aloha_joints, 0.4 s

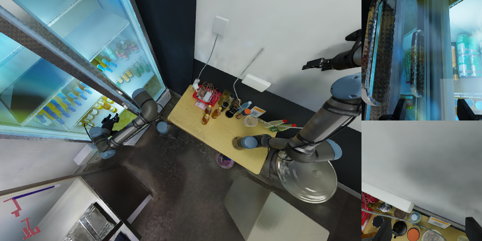R joints -72 -80 -45 -120 84 15, 383 -472 705, 46 2 -89, 3 -100 -1, 88. L joints 51 -83 -97 -144 41 -29, 11 848 399, 88 25 -41, -28 96 0, 64. Camera -145 106 1226, 23 14 -96, 19 -98 -9
[0.886, -1.452, -1.685, -2.521, 0.722, -0.505, 0.73, -1.255, -1.390, -0.778, -2.099, 1.467, 0.261, 1.00]

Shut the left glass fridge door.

[0.812, -1.461, -1.682, -2.484, 0.681, -0.547, 0.73, -1.255, -1.390, -0.778, -2.099, 1.467, 0.261, 1.00]
